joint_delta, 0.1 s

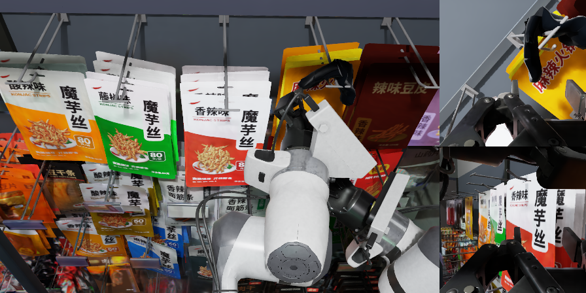R joints 19 -68 -34 -161 81 129 70, 373 -178 698, 55 79 25, 82 -57 0, 50. L joints 41 -69 -59 -119 -60 161 -132, 445 -189 797, 97 -21 -9, -21 -67 -72, 56. Camera -119 -14 1326, 65 -2 -76, -1 -100 2

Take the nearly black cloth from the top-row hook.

R499500500500500500500501 L558537460549475527482499
